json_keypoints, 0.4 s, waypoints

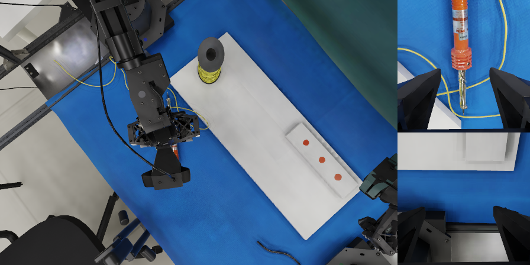R 119 -285 151, -1 -2 -100, 100 3 -1, 64. L -120 135 87, -1 2 -100, -85 53 2, 43. Camera -107 35 713, 7 9 -99, 77 -64 0
{"right": {"points": [119.5, -283.1, 270.7, 76.9, -286.5, 151.0, 160.8, -284.3, 150.4]}, "left": {"points": [-118.6, 132.6, 207.3, -146.3, 151.5, 87.8, -92.8, 117.9, 86.8]}}

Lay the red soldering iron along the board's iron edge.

{"right": {"points": [120.0, -283.3, 270.3, 76.8, -286.8, 150.7, 161.7, -284.7, 150.1]}, "left": {"points": [-118.9, 124.8, 137.3, -147.0, 142.2, 17.6, -92.3, 108.6, 17.1]}}
